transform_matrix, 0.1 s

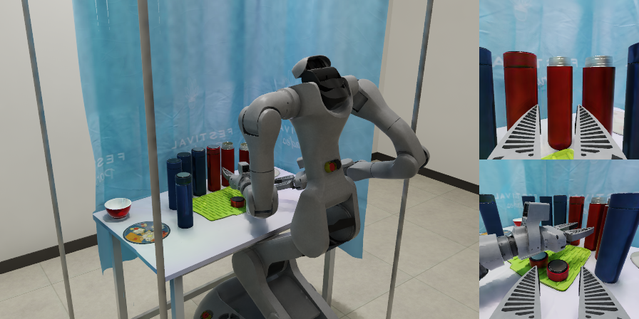R 347 -164 86, 79 52 -33, 55 -83 1, 75. L 571 -121 108, 93 -37 1, -37 -93 0, 67. Camera -1006 1162 897, 72 -61 -34, -65 -76 0
right matrix: 0.271 0.553 0.788 0.347 0.187 -0.833 0.520 -0.164 0.944 0.007 -0.329 0.086; gripper: 0.075
left matrix: -0.015 -0.366 0.930 0.571 0.001 -0.931 -0.366 -0.121 1.000 -0.004 0.015 0.108; gripper: 0.067

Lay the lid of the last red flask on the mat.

right matrix: 0.278 0.525 0.804 0.346 0.172 -0.851 0.496 -0.164 0.945 0.000 -0.327 0.102; gripper: 0.077
left matrix: -0.005 -0.373 0.928 0.558 -0.001 -0.928 -0.373 -0.119 1.000 -0.002 0.005 0.101; gripper: 0.073
